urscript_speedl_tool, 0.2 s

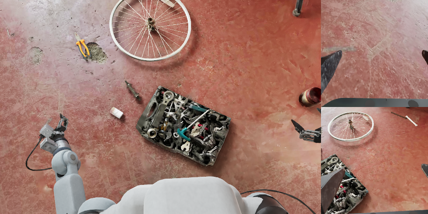R 502 913 202, -32 58 75, 92 -1 39, 101. L -511 1259 243, -45 59 67, 68 -27 69, 101. Camera 1452, 0 97 24, 100 0 0

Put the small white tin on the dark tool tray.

speedl(in_tool([0.000, 0.000, 0.000, 0.00, 0.00, 0.00]), a=5) # right
rq_move(0) # right
speedl(in_tool([-0.321, 0.170, 0.080, 0.38, -0.35, -0.23]), a=5) # left
rq_move(0) # left
